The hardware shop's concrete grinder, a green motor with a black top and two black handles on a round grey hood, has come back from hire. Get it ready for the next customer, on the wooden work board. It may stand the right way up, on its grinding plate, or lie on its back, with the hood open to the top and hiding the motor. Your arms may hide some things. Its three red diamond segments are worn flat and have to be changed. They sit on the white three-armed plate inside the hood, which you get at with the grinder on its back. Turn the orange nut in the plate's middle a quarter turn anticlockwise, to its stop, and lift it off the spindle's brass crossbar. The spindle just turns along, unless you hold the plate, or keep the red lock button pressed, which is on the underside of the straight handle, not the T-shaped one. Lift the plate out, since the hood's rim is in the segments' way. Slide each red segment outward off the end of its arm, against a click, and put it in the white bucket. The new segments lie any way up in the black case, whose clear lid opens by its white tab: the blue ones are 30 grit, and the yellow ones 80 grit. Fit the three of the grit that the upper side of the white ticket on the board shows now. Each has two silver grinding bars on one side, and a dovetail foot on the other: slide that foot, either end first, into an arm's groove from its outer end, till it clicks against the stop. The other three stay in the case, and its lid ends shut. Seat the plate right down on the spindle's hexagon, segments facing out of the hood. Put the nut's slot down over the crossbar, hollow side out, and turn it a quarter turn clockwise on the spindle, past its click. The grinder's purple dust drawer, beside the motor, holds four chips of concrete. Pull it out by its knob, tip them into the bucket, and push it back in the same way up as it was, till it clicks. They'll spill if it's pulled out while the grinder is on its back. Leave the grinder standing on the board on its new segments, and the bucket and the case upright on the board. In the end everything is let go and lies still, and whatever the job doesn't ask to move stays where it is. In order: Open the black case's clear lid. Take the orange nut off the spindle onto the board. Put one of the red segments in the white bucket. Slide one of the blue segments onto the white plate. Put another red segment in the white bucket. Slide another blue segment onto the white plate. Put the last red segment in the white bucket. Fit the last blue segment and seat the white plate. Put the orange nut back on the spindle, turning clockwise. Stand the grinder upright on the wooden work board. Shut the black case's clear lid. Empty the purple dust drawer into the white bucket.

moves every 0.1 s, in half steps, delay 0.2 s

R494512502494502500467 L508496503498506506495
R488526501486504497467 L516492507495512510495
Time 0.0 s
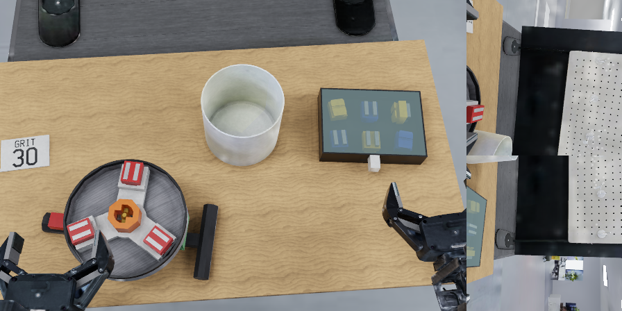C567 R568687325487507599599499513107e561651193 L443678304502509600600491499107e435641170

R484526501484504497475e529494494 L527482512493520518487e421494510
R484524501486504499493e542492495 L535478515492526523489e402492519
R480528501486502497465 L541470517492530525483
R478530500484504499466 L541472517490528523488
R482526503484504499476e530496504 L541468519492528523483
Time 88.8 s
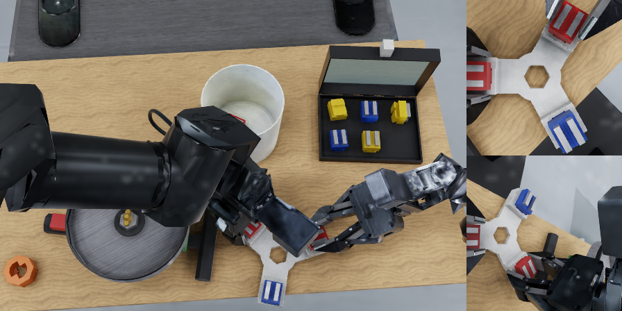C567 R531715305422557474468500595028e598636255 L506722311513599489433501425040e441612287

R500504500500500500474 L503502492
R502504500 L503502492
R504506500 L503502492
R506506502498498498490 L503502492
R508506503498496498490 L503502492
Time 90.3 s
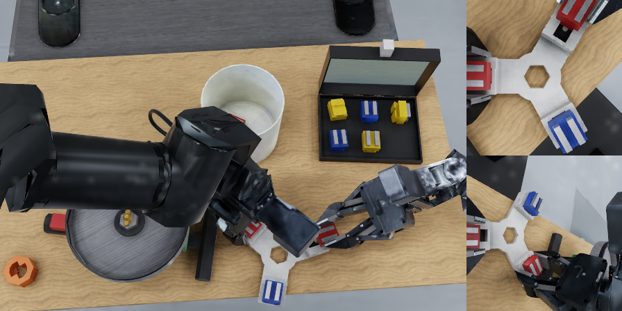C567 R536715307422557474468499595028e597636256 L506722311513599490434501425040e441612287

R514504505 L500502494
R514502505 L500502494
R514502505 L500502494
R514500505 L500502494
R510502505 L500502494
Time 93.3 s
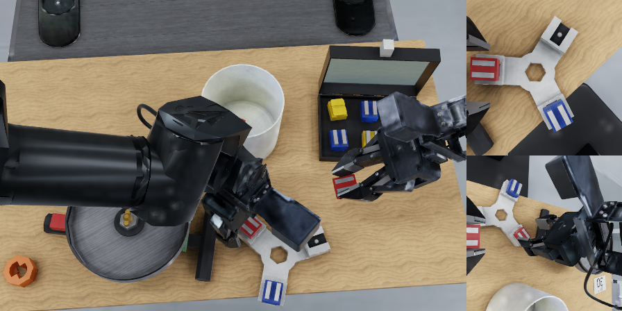C567 R537686318433573486485505599028e614618255 L505711310516598489438501422057e431610287

R470476528503508488490 L505478480494470475500
R468482532503506488490e472518528 L503478482494472475500
R463488535503506488490e463522533 L501480482494472475500
R459490535501508490490 L501480482496470478500
R463490535503508488490 L501480482496470478500
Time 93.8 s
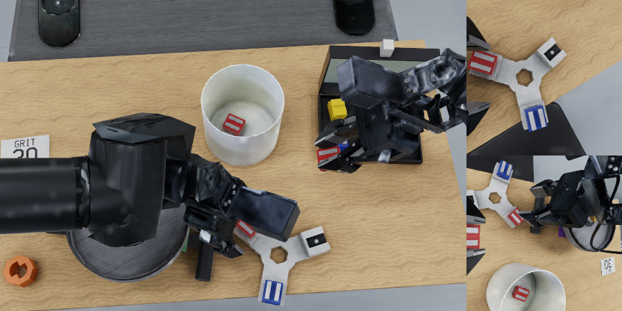C567 R530681327441580493494505600028e609619262 L504706305539592492461508408057e415616280

R465494540503508488490 L503478480494472475500
R463498541501508488490 L499480482494472477500
R465498540501508488490 L501482484495470480500
R465496538501508488490 L503484484495470480500
R471498534501508488490 L503486484495470484500
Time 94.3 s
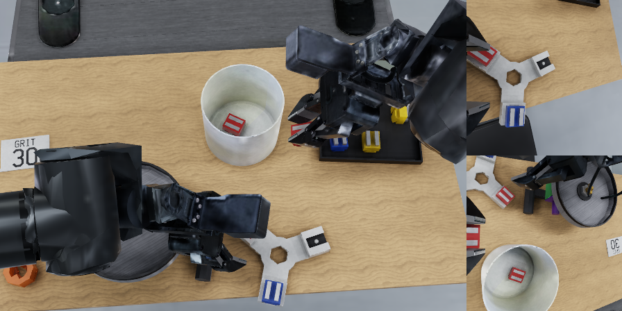C567 R521680336449586498502504600028e598622272 L503703301556583502489509401057e403622269

R474500530503506490490 L503486484495470486500
R478502528503506490490 L507486484495472488500
R478502528501506490490 L505490486493470489500
R478500526501506492490 L507490486493470491500
R480500525501506492490 L507492486490472493500
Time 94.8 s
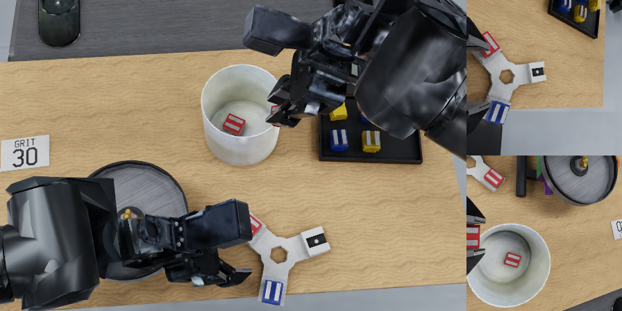C567 R514680344457590501509503600028e588622280 L503701297564576515518504402057e397627259

R482502527501506492490 L509494487490472495500
R478504528501506490490 L509496491490470497500
R480506527503506490490 L513496487490470499500
R480506525503506492490 L515496489490470501500
R486506521500506494490 L517498489490472503500
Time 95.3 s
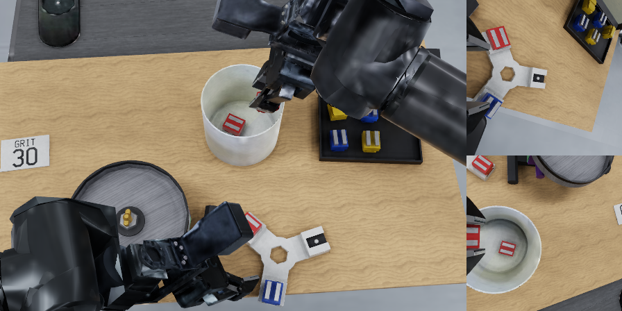C567 R508681350464593504515502599028e577621286 L504701293560576526545496411057e398634252

R487504519500504494490 L515500491490470505500
R491502517500504494490 L515504493487470507500
R493502514500504494490 L517506491485470509500
R497500510 L517508493485470511500
R500500504 L519508491483470511500
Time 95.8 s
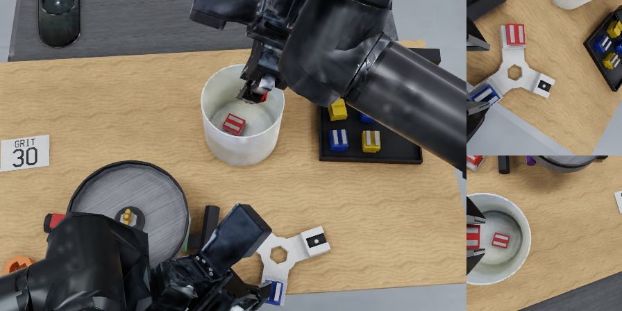C567 R504683354468595505519501598028e570619289 L506703290546583533568491427057e406642248

R504498502 L517510493483470513500
R504498502 L517510493483470513500
R504498502 L517512493483470513500
R504498502 L519512493483470513500
R504500502 L517510493485472511500
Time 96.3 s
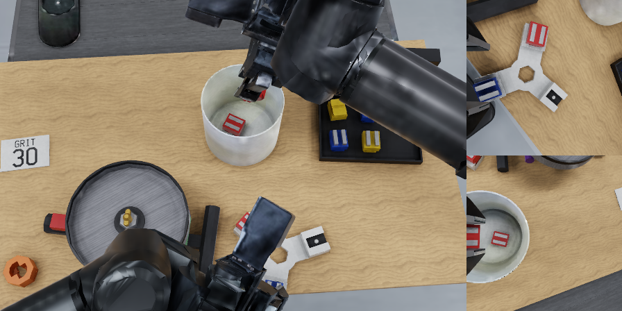C567 R504683355469595505519501598028e568619290 L509706287526592530586492449057e421650245

R504500502 L515508493487476509500
L510506495487480507500
L512506497489482507500e521496518
L510506499489480509500e516492525
L510506499491482509500
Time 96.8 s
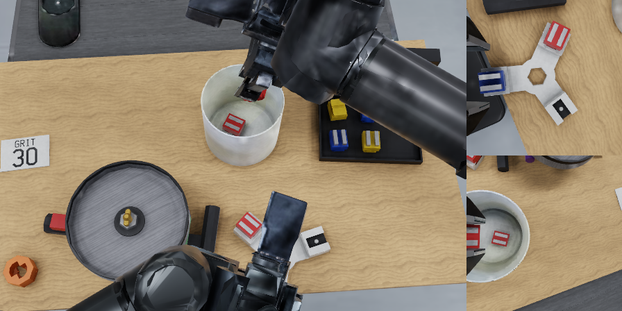C567 R504683355469595505519501598028e568619290 L512709284511597521595496470057e432653243

L510502499494488506500
L506498500
L504496504e493494516
L504496506e491492515
L500498506
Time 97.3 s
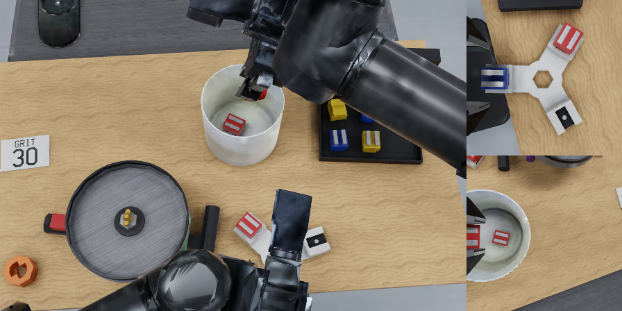C567 R504683355470595506520500598028e568619290 L514710283503599516598500480057e436652245

L502496504
L502496504
L504496504
L504496504
L504496504
L504496504
L504496504
L502496504
L502496502
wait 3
R498514500 L502510506
R496530500 L503524510
R494558498 L501528510500502500500
R492574495 L502526506e494486528
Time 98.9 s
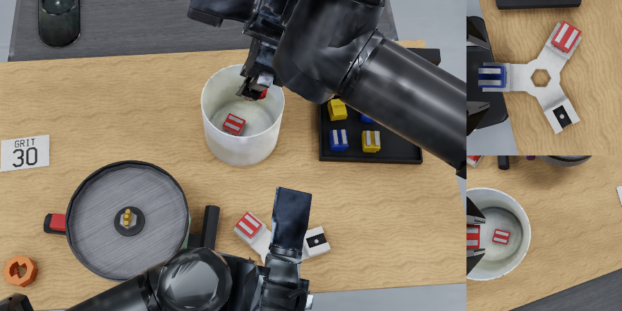C567 R504684356470595506520500598028e567619290 L514711284504599516598500481057e435651247

R494560494 L502518506e492484531
R490558495 L495518508
R484566501 L498520506
R486554495 L500514504
R488548497 L500514502e497490518
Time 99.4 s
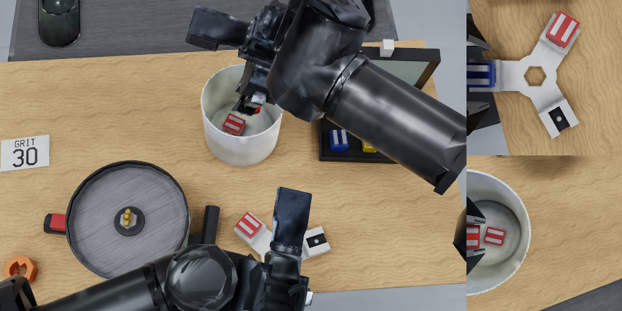C567 R502699356470595507519499598028e562624288 L515716286504599516598499480057e435649252

R484550503 L500518500e495488520
R486546497 L494520502
R490536495 L496518502
R496520498 L498514502
R496510496 L500510500
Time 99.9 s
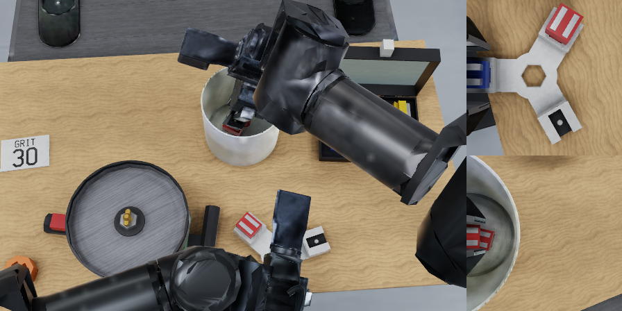C567 R499710357470595506519500598028e554626287 L515720286504599516598499480057e435648254

R498504498500500500514 L500506500502500500460e497494510
R498502498500500500514 L498504500502500500460e497494512
R496502498500500500512 L496502500500502502460
R496502498 L496502500500502502461
R496502498 L498502500500500500461
